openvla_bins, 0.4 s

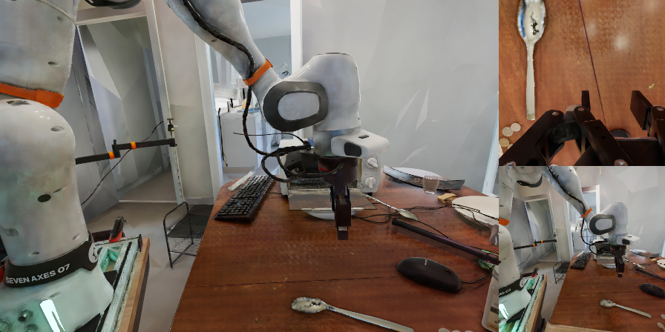R 196 134 520, 13 96 24, 24 -27 93, 46. Camera 407, -7 -96 -28

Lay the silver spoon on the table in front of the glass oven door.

117 162 81 129 142 143 132
